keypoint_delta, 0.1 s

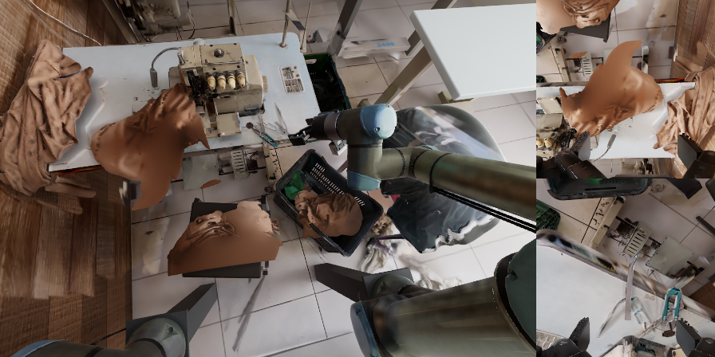R 152 624 379, -39 82 41, -72 0 -69, 87. L -366 266 89, -7 87 49, -99 0 -15, 88. Camera 702, 7 95 30, 100 -8 0

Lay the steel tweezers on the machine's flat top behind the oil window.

R496522505476498480520499522
